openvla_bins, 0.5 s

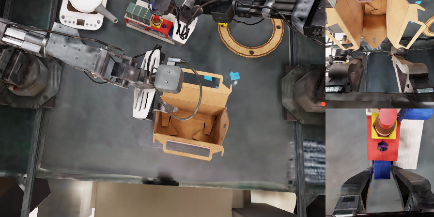R 46 -259 953, -28 11 95, 35 -91 21, 32. L 33 -28 668, 70 27 66, 20 -96 19, 49. Camera 928, 1 -20 -98

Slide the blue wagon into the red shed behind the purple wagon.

128 128 128 128 127 128 165 128 128 128 128 128 128 185
